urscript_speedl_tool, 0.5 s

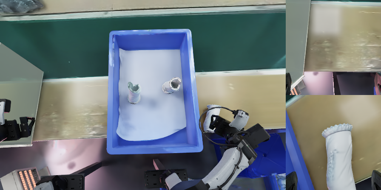R 353 825 90, 2 80 60, 89 26 -37, 85. L -445 651 70, -2 89 46, 100 -2 7, 98. Camera 965, 0 97 25, 100 0 0

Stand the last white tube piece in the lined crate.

speedl(in_tool([-0.008, 0.003, -0.004, -0.01, 0.02, 0.01]), a=5) # right
rq_move(31) # right
speedl(in_tool([0.000, 0.000, 0.000, 0.00, 0.00, 0.00]), a=5) # left
rq_move(0) # left
